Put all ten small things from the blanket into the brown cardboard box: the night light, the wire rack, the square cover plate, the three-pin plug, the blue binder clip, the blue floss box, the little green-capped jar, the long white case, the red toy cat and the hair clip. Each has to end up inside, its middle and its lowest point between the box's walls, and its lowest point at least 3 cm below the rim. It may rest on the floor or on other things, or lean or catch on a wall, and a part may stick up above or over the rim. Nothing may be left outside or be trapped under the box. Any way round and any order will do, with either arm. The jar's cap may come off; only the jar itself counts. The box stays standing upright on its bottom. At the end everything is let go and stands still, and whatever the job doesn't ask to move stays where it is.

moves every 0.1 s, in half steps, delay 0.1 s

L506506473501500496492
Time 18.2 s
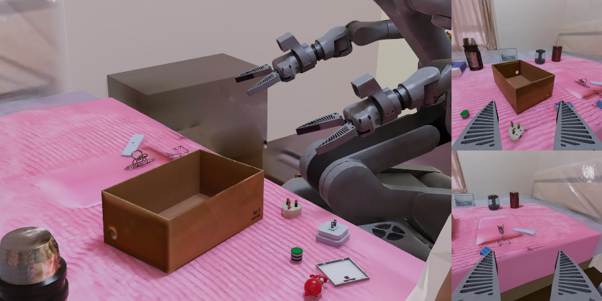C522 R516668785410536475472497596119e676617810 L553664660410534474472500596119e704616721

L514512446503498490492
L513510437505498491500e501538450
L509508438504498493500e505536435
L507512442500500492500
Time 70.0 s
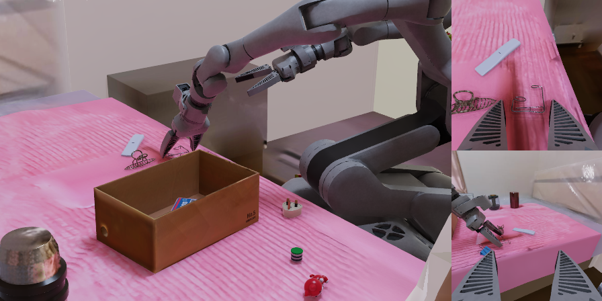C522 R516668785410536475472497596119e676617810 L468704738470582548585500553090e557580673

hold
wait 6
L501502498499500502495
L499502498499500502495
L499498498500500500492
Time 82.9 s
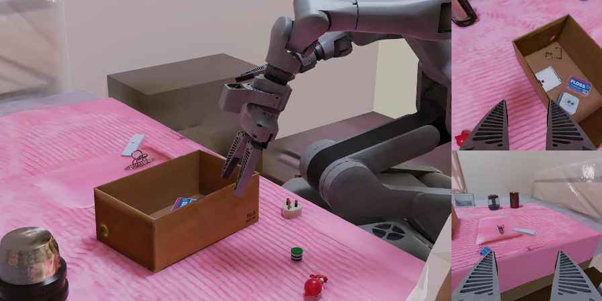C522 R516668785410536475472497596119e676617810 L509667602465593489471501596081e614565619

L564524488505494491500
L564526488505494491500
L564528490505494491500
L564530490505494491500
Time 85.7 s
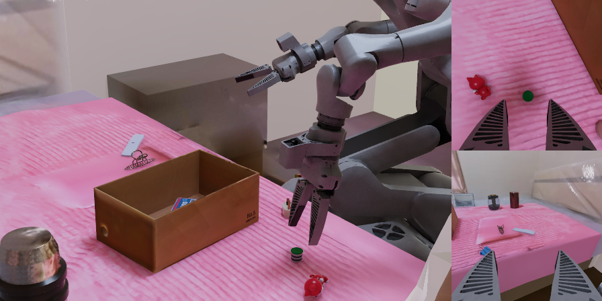C522 R516668785410536475472497596119e676617810 L546691593482598492461500592081e629570617

hold
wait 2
L496522499501500498495
L494540498501500498495
L500548500501500498492
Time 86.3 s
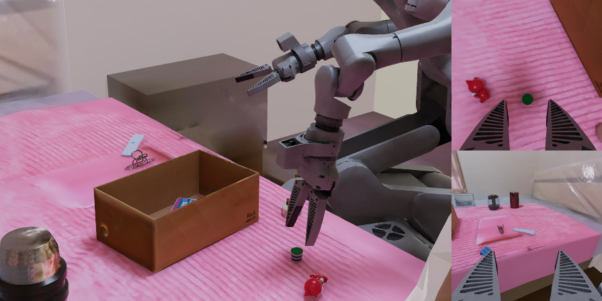C522 R516668785410536475472497596119e676617810 L544693593481598492461500592077e628570617

L502540501501500498492
L502534499501498498492
L502528499501500498492
L506518502501500498492
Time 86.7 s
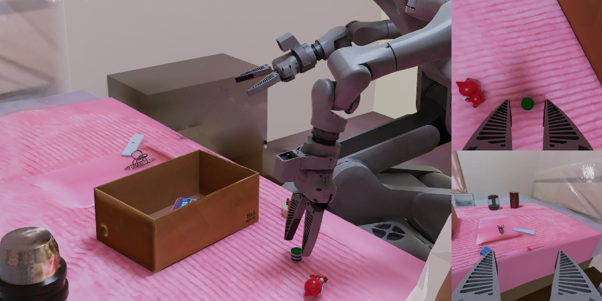C522 R516668785410536475472497596119e676617810 L543699592481598492460500592064e624571617

L506516502498500499492
L504518501498500499494
L506520502e487496500
L506518500
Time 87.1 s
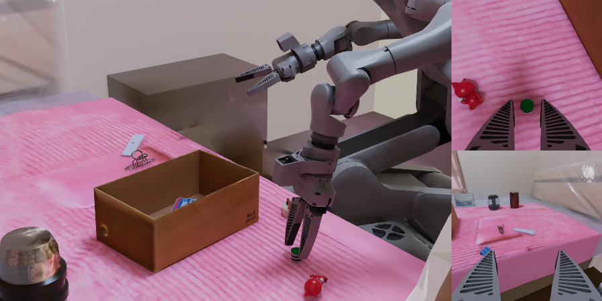C522 R516668785410536475472497596119e676617810 L544703593482598492460500592053e623572617

L485498493
L495508496
L502510499
L506510500
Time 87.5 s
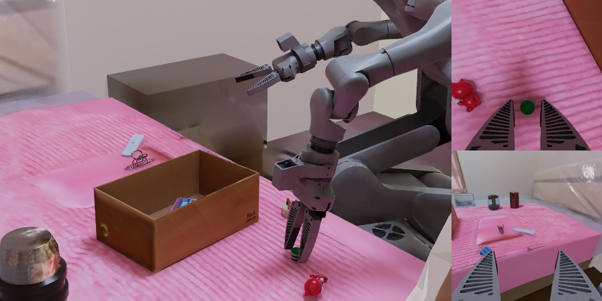C522 R516668785410536475472497596119e676617810 L543704592481598491460500592053e622571617

L506508500
L506506502
L506506502
L506506502
L504504501
hold
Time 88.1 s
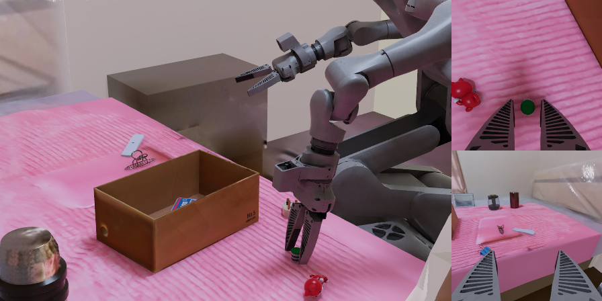C522 R516668785410536475472497596119e676617810 L543704592481598491460500592053e621571617

hold
hold
L502500501502500501460
L502500501502500501460
L502500499500500500468
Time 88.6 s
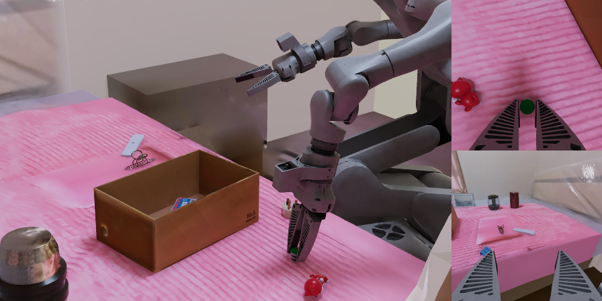C522 R516668785410536475472497596119e676617810 L543705593481598492460500592029e621571617

L501500498501500498475
L500500500501500498475
L501500502500500500475
L501478504
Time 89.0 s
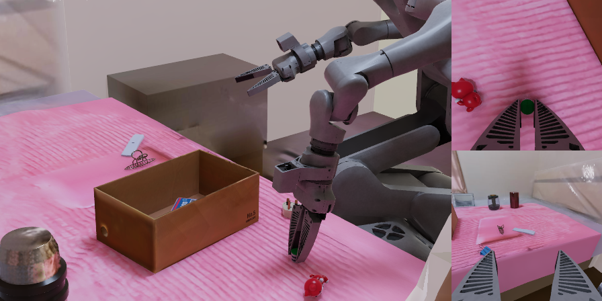C522 R516668785410536475472497596119e676617810 L543705592482598491460501592026e621571617

L499456502
L493422502
L493398502
L492430500
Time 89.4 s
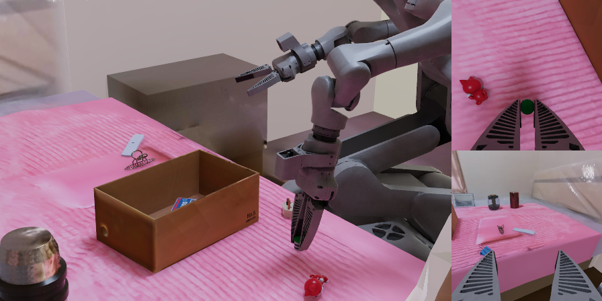C522 R516668785410536475472497596119e676617810 L545695592483598491460501592026e624569617

L492472500
L496492501
L496494501
L496496501
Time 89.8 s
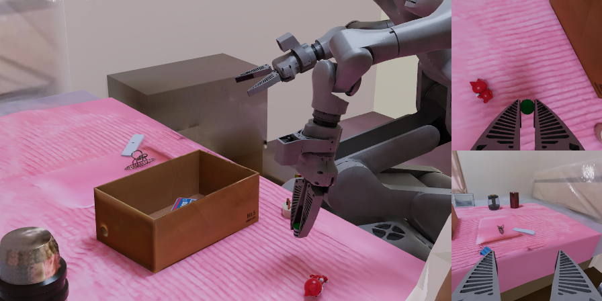C522 R516668785410536475472497596119e676617810 L544689592482598491460501592026e626567617

L496496501
L497496503
L497496503
hold
hold
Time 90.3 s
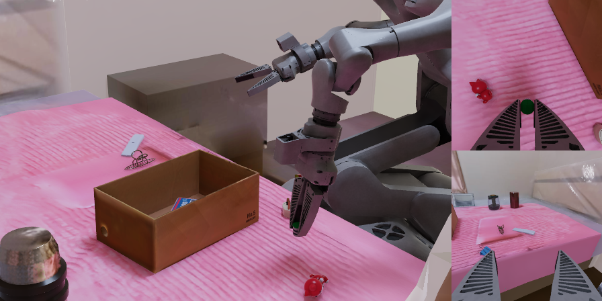C522 R516668785410536475472497596119e676617810 L543689592482598492460500592026e626567617

hold
L481476507
L464454516499498502490
L450450518
L449456518499498504490
L444458518496496505490
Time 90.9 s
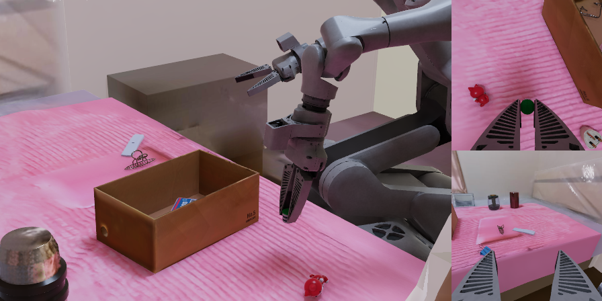C522 R516668785410536475472497596119e676617810 L537681596481598492459500591026e622564618

L442460520496494505490
L441462522496496505490e462470514
L444466520497496503490e462470515
L434458517496496507490
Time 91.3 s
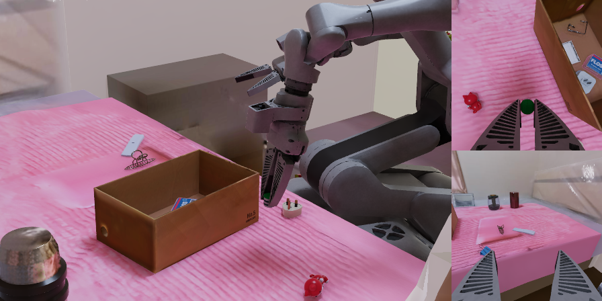C522 R516668785410536475472497596119e676617810 L526674601479597490456500590026e616559620

L438466519496494505490
L440472524496494505490
L439474523496496505490
L438480525496496505490
